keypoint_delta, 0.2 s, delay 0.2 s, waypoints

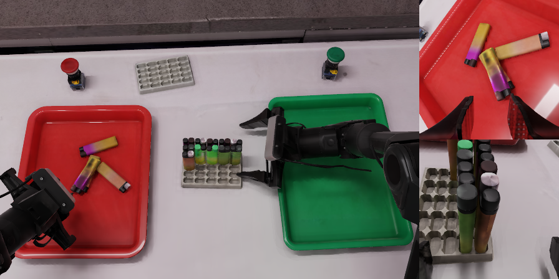R 68 844 381, -84 52 14, 9 -12 99, 100. L -269 776 269, 18 71 68, 62 45 -64, 30. Camera 871, 0 90 43, 100 0 0

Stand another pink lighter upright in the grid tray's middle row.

R501502500502505493502507502 L491512502523488501514511490
